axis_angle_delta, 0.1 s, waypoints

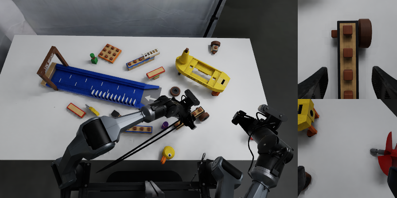R 174 -403 186, 56 -24 -79, -53 -84 -11, 100. L 237 -200 75, 11 -56 -82, -87 -45 19, 54. Camera -6 2 851, 38 -2 -92, -1 -100 2

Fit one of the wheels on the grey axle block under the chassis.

right position: 0.0 0.0 0.0; rotation: -0.50 -0.59 0.63 0.4
left position: 0.2 -0.3 -0.2; rotation: -0.50 0.29 0.81 0.2; gripper: 5.3
